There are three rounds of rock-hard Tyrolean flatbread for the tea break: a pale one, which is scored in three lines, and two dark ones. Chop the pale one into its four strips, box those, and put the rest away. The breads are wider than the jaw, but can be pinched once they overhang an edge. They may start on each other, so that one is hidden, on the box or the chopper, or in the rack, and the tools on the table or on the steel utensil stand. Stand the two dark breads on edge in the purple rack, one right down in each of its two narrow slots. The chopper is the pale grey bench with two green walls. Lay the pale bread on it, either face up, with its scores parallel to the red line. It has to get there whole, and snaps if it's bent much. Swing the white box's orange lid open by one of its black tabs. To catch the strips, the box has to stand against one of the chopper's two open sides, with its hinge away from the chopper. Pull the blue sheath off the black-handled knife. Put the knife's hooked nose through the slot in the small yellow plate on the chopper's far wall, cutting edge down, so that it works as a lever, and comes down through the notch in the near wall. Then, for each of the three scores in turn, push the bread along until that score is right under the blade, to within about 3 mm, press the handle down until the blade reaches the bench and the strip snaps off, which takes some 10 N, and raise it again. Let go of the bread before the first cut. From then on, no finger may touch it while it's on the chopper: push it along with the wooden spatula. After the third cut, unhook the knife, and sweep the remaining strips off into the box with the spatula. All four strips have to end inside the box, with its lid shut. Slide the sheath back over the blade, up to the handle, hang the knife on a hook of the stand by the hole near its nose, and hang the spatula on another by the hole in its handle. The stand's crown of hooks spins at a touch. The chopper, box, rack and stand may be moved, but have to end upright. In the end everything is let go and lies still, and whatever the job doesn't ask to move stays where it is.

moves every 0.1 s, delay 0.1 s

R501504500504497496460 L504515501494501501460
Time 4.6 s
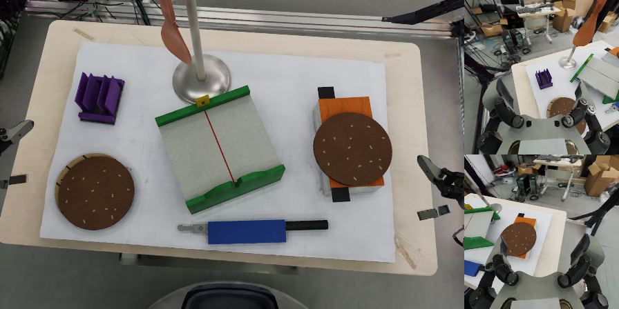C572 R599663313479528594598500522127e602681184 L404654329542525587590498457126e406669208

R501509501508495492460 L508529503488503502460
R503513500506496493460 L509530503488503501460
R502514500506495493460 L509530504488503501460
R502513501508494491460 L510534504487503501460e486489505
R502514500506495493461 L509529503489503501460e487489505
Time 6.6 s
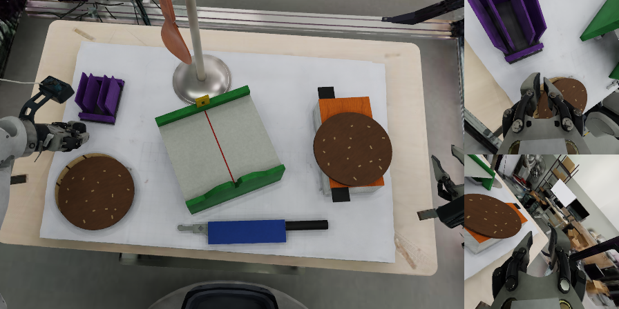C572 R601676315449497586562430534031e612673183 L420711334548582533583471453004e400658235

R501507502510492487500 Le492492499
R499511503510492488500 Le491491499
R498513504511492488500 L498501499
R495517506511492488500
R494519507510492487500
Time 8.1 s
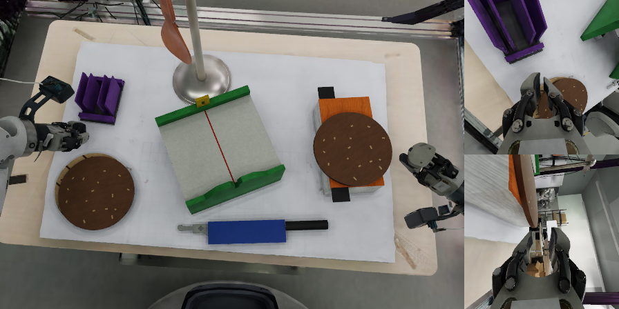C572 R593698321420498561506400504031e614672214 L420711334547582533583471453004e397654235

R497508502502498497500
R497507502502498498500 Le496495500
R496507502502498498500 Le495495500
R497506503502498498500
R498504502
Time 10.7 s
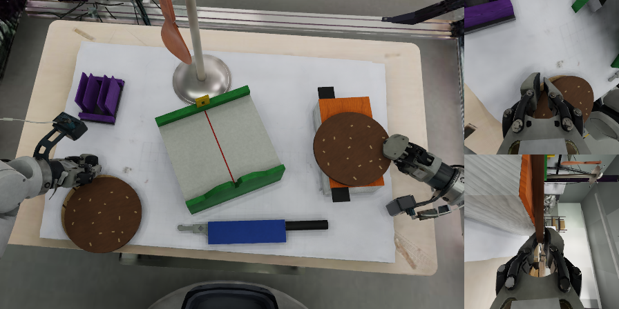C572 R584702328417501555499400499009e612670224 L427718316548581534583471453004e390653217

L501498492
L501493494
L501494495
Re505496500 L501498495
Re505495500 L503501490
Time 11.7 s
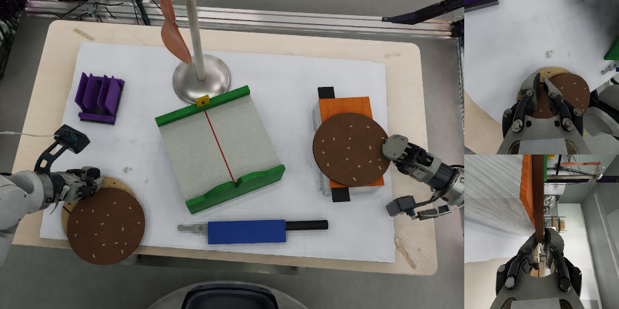C572 R583702327416501555499400499009e614668224 L429716309547581533583471453004e388651211

L503501492
L502501491
L502501491
L501501494
L500502497
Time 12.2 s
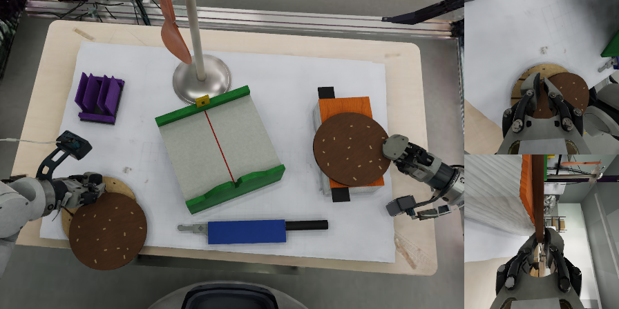C572 R583702328417501555499400499009e614668224 L431716305548581533583470453004e388651208

L499502499
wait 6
L499488501
L498476504
L497477491501497495526
L497486475501494491526
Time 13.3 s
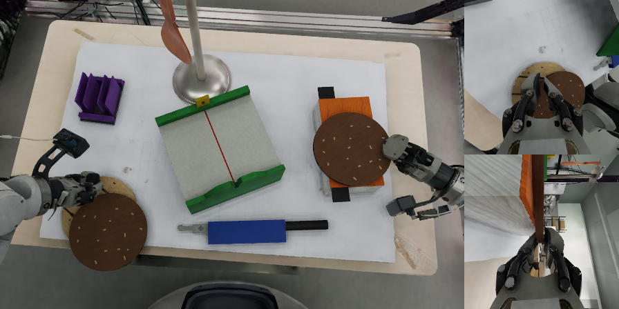C572 R583702328417501555499400499009e614668224 L430711305548581533583469454009e387649206

L495495463499493490517
L497496476500496494500
L497495477500496494500
L498492471501494491500
L496493465500492489500
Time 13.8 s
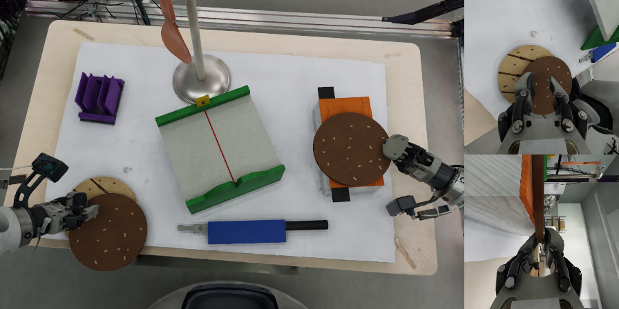C572 R583702328417501555499400499009e614668224 L428708291556574538582457462029e388646191

L497495478500495493500
L496496479500495493500
L497494472500493489500
L496497472499492490500
L496498472500491489500
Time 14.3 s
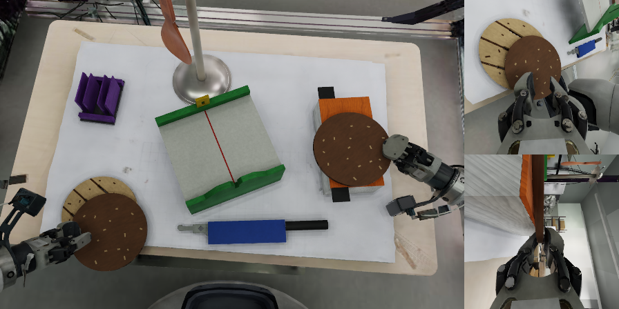C572 R583702328417501555499400499009e614668224 L427707277563564543577443471029e394644174

L497498470501490485500
L495504470499489484500
L494507475499489484500
L495508479500489484500
L496510481499489484500
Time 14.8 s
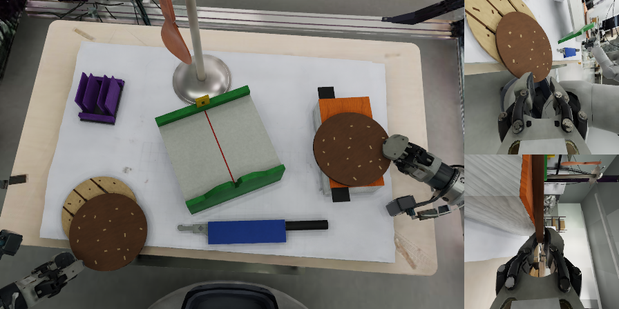C572 R583702328417501555499400499009e614668224 L425707263570546555563424484029e404643162

L497509485499489484500
L498509488500489484500e516510495
L500509491500489484500e516514498
L500509495500489483500
L501508499500490483500
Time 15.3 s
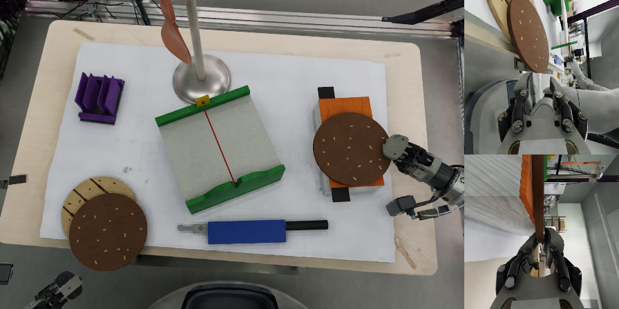C572 R583702328417501555499400499009e614668224 L424712256568526568540408495029e410646159

L502509500500490484500
L503508502501491485500e518520504
L502507503501492487500e521522505
L500504506501493490500
L500503505501493490500
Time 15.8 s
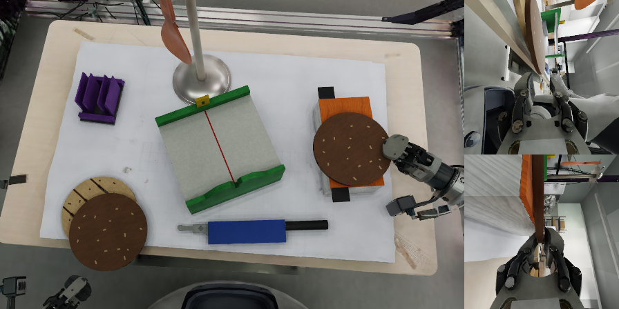C572 R583702328417501555499400499009e614668224 L425716256561509578515401499029e417654161

L501504504501493488500
L502505503501494489500e520517506
L501503502501497494500e517513504
L497499504501497498500
L496497503
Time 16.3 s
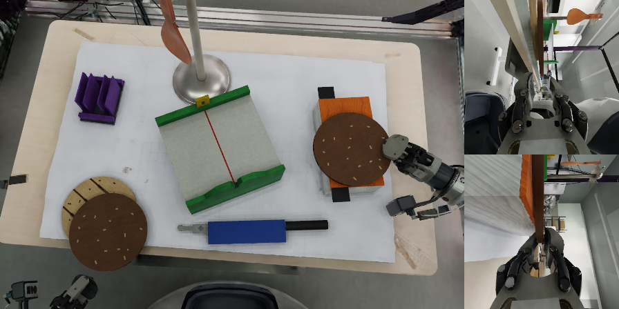C572 R583702328417501555499400499009e614668224 L426718257555499583499400500029e423659163

L498498502
L499498501
L499498501
L498498501
L498498502
L498498502
L498498502
L498498502
L499498502
L499499501
hold
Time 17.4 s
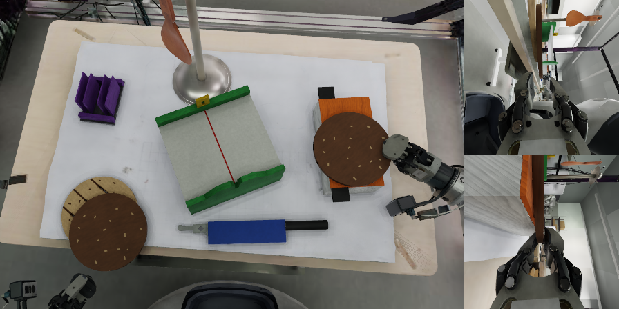C572 R583702328417501555499400499009e614668224 L425718257554499584499400500029e423660163

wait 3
L504499507
L508499511
L510498512
L506499507e512507502
L505500506e513507502
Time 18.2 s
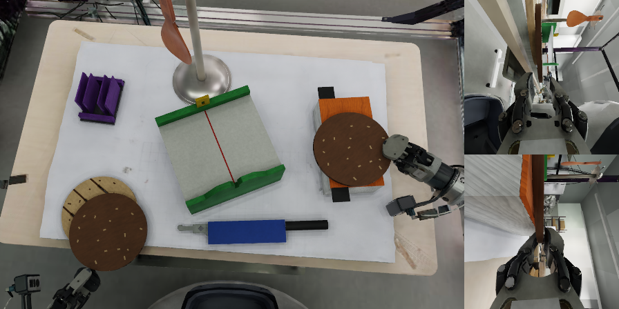C572 R583702328417501555499400499009e614668224 L428718261555499584500400500029e424661163

L503499508
L504499508
L504499507
L505499506
L506499506500499500500e511505502
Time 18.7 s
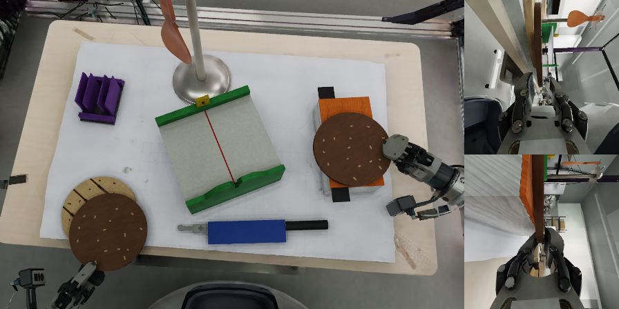C572 R583702328417501555499400499009e614668224 L429718264554499584500400499029e428663164

L504500504e511505502
L501499502501499500471
L500500501500500500471
L501500500500500500483
L501500500500500500492
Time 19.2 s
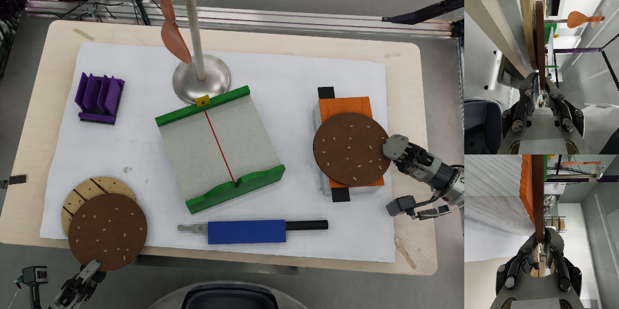C572 R583702328417501555499400499009e614668224 L430717265553499585500400499009e430664165

L500500500500500500492
L500500500500501500492
hold
hold
hold
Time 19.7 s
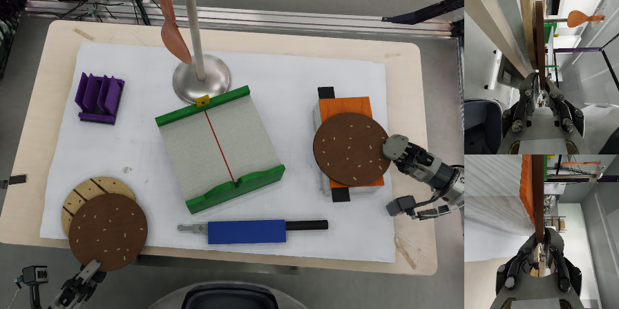C572 R583702328417501555499400499009e614668224 L431717265554499584500400499009e430664165

hold
L499488507499501504492
L498476514499502508492
L494469524499504514492
L493472531497505517492
L492471536498506519492
L493471536498507519492
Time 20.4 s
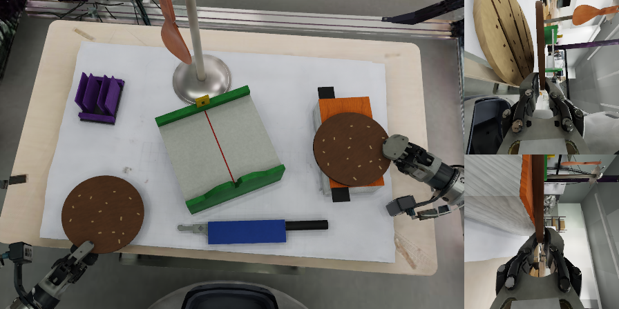C572 R583702328417501555499400499009e614668224 L429708276557515580520402504009e425661164

L492469538498506519492
L492469540499506519492
L493468542499506519492
L492468544498506519492
L492467547499506519492
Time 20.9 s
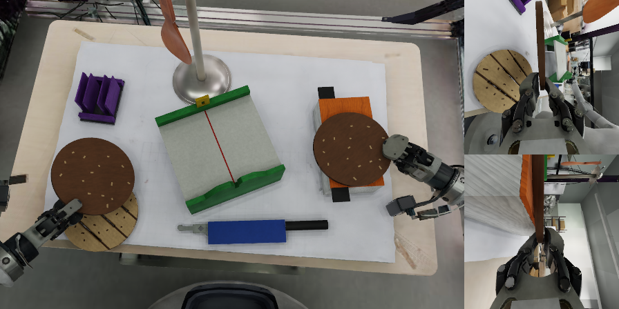C572 R583702328417501555499400499009e614668224 L424694295556539573552415506009e410660175

L492467548499507519492
L493468548498507519492
L491469549498506519492
L492474542498505517492e473480553
L493480536498505515492e480479546
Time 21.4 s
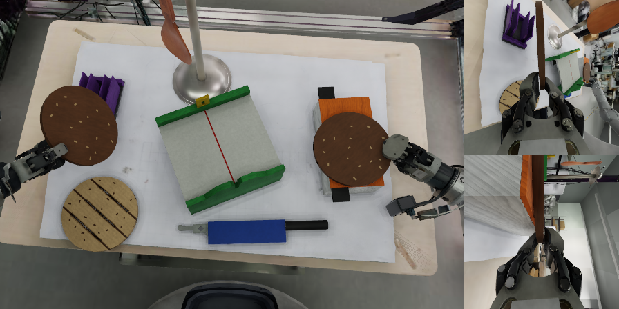C572 R583702328417501555499400499009e614668224 L420679319547560565578437502009e391653200

L496485528498504512492
L494487528498504514492
L494488531497505517492
L496491521498504511492
L496493519498504511492
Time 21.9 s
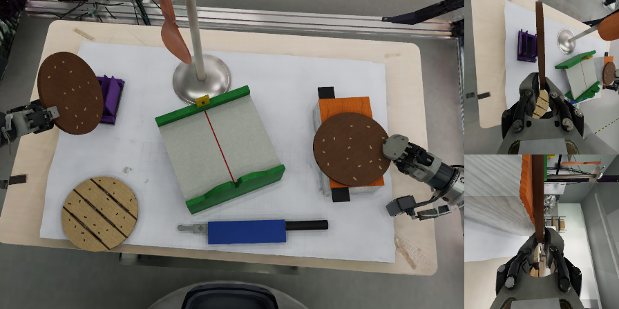C572 R583702328417501555499400499009e614668224 L417672334535573559591459498009e384642221

L495497521497504515492
L498494517499503511492
L499496515499504510492
L496500515498504512492
L499498515498504510492
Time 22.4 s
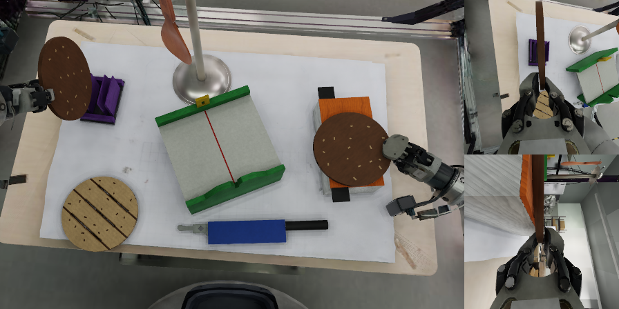C572 R583702328417501555499400499009e614668224 L415671342521581554598479493009e385637232

L501498509499502505492
L500499507499502505492e500490509
L499500507499502506492e500489509
L498500508499502507492
L498499508499502506492
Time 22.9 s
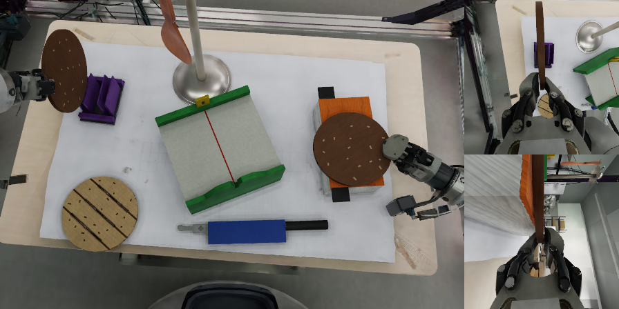C572 R583702328417501555499400499009e614668224 L414671346513585551599491489009e387634240

L500500508499502505492
L499499508499502506492
L501500505500502504492e499490506
L502500502e497491501
L498501500
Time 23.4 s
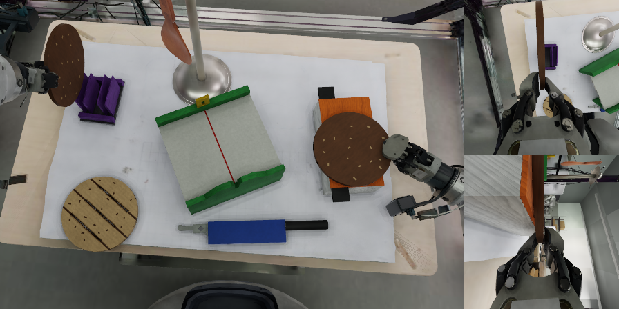C572 R583702328417501555499400499009e614668224 L414671349508586550599499486009e389632244

hold
hold
L500500501500501499504
L500502501500502498500
L500504501
L500507500
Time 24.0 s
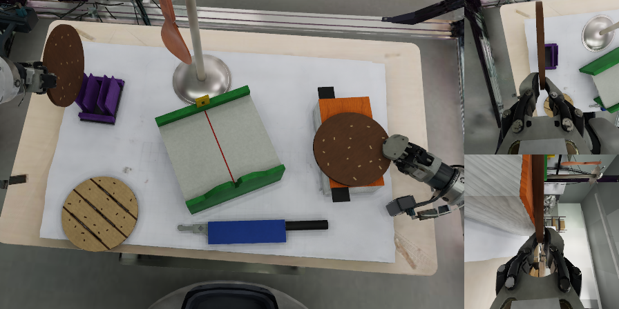C572 R583702328417501555499400499009e614668224 L413671350509586550599498485010e388631244

L500505500e497494499
L500506500e497494499
L498506500
L500505499
L500503499
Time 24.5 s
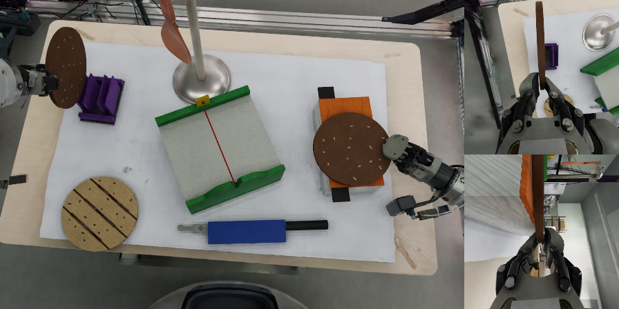C572 R583702328417501555499400499009e614668224 L413674350510586550599498484010e387630243

hold
hold
hold
L500510501500500500490
L500519501
L500522500
